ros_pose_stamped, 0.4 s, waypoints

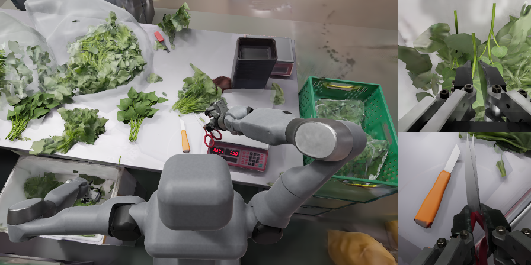R 448 -28 145, 35 39 -85, 65 -76 -9, 15. L 178 641 -289, 4 17 -98, -96 27 1, 10. Camera -86 -6 1095, 47 1 -88, 2 -100 0
right_pose: {position: {x: 0.4475, y: -0.0284, z: 0.1454}, orientation: {x: -0.907, y: -0.321, z: -0.240, w: 0.132}}
right_gripper: {position: 0.0145}
left_pose: {position: {x: 0.1777, y: 0.6411, z: -0.2885}, orientation: {x: -0.600, y: 0.795, z: 0.058, w: 0.067}}
left_gripper: {position: 0.0100}

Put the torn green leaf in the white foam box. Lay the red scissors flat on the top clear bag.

right_pose: {position: {x: 0.4503, y: 0.0396, z: 0.1448}, orientation: {x: -0.897, y: -0.358, z: -0.211, w: 0.153}}
right_gripper: {position: 0.0098}
left_pose: {position: {x: 0.1816, y: 0.6447, z: -0.3399}, orientation: {x: -0.603, y: 0.793, z: 0.056, w: 0.070}}
left_gripper: {position: 0.0074}
